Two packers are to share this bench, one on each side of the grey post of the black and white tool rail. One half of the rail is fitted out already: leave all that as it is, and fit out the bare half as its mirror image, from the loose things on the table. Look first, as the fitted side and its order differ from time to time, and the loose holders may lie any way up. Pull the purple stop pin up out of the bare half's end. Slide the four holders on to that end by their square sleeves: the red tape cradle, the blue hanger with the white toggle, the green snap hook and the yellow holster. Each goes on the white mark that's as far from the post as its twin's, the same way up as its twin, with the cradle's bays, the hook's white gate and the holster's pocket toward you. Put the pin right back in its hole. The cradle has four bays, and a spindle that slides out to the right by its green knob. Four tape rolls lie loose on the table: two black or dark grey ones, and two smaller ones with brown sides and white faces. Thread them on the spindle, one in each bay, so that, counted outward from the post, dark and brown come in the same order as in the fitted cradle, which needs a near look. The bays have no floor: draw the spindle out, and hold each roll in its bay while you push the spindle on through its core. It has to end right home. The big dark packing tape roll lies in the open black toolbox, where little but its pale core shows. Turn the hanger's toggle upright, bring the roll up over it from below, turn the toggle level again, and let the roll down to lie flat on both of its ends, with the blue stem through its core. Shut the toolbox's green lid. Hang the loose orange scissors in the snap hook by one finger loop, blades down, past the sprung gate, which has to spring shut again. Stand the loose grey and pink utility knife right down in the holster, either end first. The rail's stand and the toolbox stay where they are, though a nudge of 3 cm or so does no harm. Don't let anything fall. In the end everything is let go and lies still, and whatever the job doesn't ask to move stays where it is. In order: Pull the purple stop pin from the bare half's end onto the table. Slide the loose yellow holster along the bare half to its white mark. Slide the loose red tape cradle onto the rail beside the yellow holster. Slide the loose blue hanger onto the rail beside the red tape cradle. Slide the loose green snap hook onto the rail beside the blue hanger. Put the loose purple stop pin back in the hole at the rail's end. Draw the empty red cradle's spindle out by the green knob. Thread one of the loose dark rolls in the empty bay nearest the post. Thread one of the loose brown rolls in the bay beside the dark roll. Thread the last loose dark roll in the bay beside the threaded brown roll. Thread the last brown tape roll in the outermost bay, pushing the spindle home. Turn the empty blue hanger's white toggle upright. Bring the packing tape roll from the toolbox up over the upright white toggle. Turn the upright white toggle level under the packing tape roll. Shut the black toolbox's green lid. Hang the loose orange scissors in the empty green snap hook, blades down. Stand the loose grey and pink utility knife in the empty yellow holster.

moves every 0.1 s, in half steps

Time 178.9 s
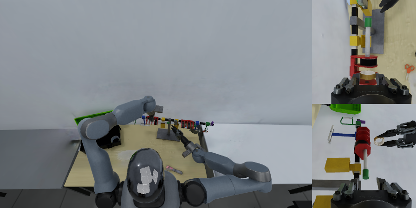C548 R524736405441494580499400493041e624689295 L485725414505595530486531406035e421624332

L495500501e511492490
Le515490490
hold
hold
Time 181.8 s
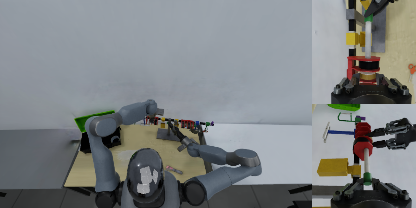C548 R516736415441494580500400492018e619686313 L485737417502595530485530406035e427626336

hold
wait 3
R490502501
R483502501
R480502502
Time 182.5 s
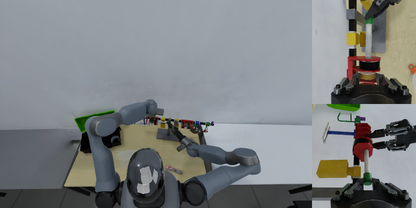C548 R515736416441493580500400492018e619686314 L485737418502595530486530406035e427627337

R482502503
R485502502
R486502501
R483502501
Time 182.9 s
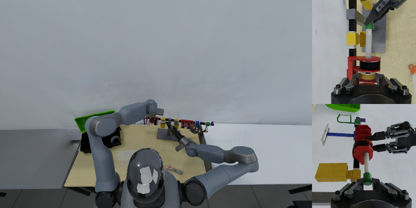C548 R512736416441493580500400492018e617686317 L485737418502595530486530406035e427627337

R485504502
R490504501
R496504500
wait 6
L500502500
L501506503
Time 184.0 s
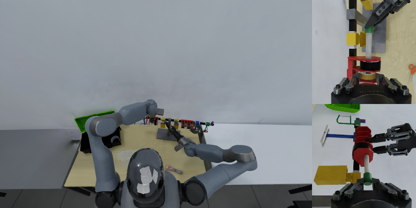C548 R510736416441493580500400492018e617686319 L485737418502595530486530406035e427627337

L500506500500502500514
L500502500500502500512
L498500499500500500509
hold
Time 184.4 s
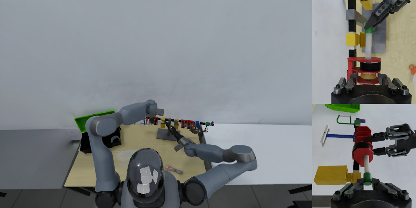C548 R510736416441493580500400492018e617686319 L486738418502595530485530406045e427627337

hold
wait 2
L497482493
L497462489
L500450488
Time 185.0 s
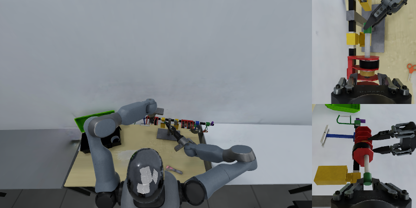C548 R510736416441493580500400492018e617686319 L485735417502595530485530406045e426625335

L500450488
L491474464496504491527
L484496444492508481527
L481512435488508481518
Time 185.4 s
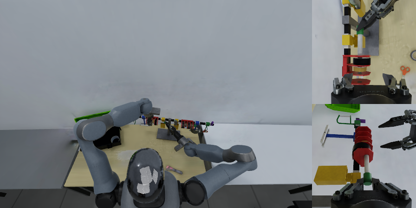C548 R510736416441493580500400492018e617686319 L483729408511596526485528405070e416623329

L490522431486510480505
L494530431486512477500
L495528446489510484500
L499538451489510484500
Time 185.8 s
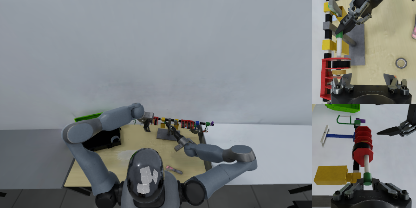C548 R510736416441493580500400492018e617686319 L482734397527595517481522404072e402627327

L505548449487512478500
L500546458487510483500
L502550462488510486500
L506556462488512481500
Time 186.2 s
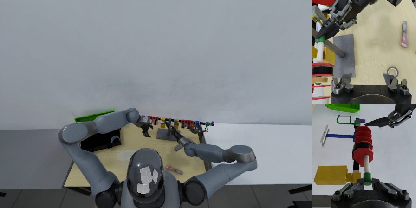C548 R510736416441493580500400492018e617686319 L483743388540591506476517404072e393634330

L501560463487510483500
L501562468486510485500
L503564472487510483500
L502570473487510483500
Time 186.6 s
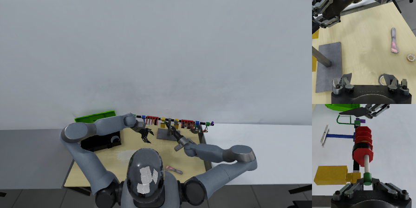C548 R510736416441493580500400492018e617686319 L484756382552585494471512405072e387644336

L500570477487510483500
L498570480488510486500
L496570484488508486500
L498542492493504491500e486548520
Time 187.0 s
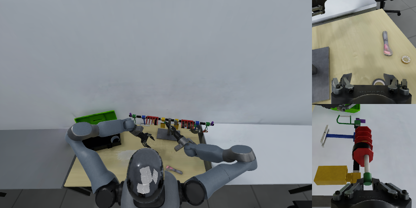C548 R510736416441493580500400492018e617686319 L485768377560579484465508407072e385654342

L492546493493504491500e486552520
L499554490491508488500
L490574485487508487500
L493544496493506491500
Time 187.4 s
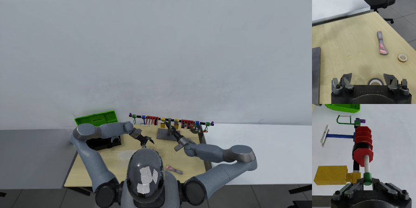C548 R510736416441493580500400492018e617686319 L483780374565572476461505408072e384667348

L489546496494506494500
L490556494493508489500
L486570489490506489500
L489548496494504494500
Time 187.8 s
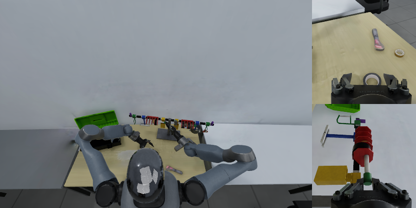C548 R510736416441493580500400492018e617686319 L482790372569566469457503410072e384677352

L491536499496504495500
L491534499496504495500e499546506
L490534497495504497500e495546504
L494526499496502495500
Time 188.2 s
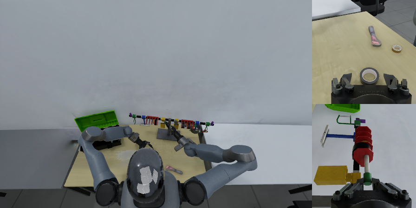C548 R510736416441493580500400492018e617686319 L480796371569563465454501411072e385684353

L495522501498502496500
L496518500
L497512501499502497500
L498512499e493528496
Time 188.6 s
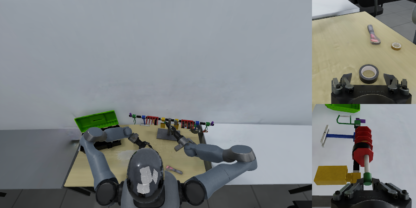C548 R510736416441493580500400492018e617686319 L479800371570561463453501412072e385689354

L497514498498502499500e491530495
L498512499498502496500
L497512501
L497508501
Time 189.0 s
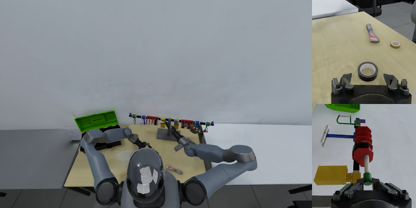C548 R510736416441493580500400492018e617686319 L479802371571559462452501412072e384693353

hold
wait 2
L515516490
L529530482
L528528480
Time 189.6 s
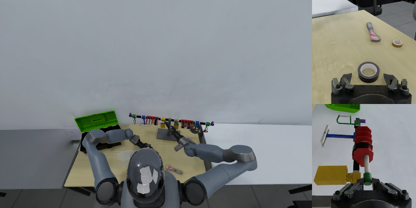C548 R510736416441493580500400492018e617686319 L482806369571559462452501412072e386695355

L521520485
L519516488
L520516486e503520502
L511508490497500501460e498516499
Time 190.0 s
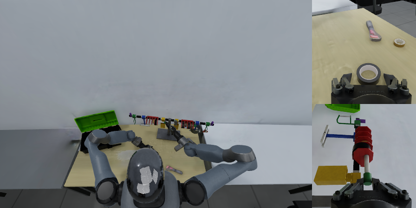C548 R510736416441493580500400492018e617686319 L486810367571559461452501412067e388698355

L503502495498500499460
L499500502500500500460
L499500502500500500460
L499500502500500500460
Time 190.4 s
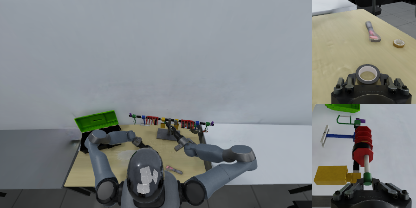C548 R510736416441493580500400492018e617686319 L486810366571559461451501413052e387699355

L499500502500500500460
L500478500
L500456500
L501442503
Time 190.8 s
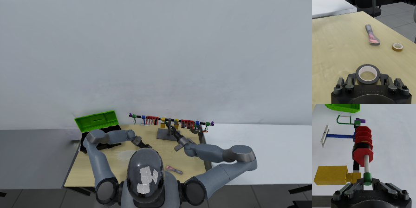C548 R510736416441493580500400492018e617686319 L486804367571559461452500413052e386696354

L502442501
L503464499
L503488499
hold
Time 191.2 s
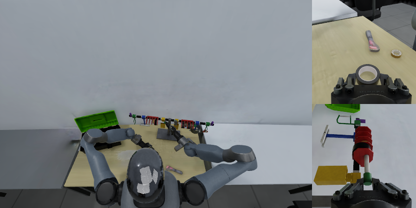C548 R510736416441493580500400492018e617686319 L486798367571559461451501413052e384692353

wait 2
L502504485514506499490
L506508471531512500490
L513488463531516495490
L519474465528518491490
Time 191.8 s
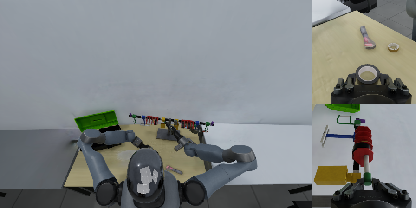C548 R510736416441493580500400492018e617686319 L487799363569565468444519419052e381688351

L518462474530520488490
L518452474529520487490
L519440479528520484490e466486471
L522436478528520484490e466490468
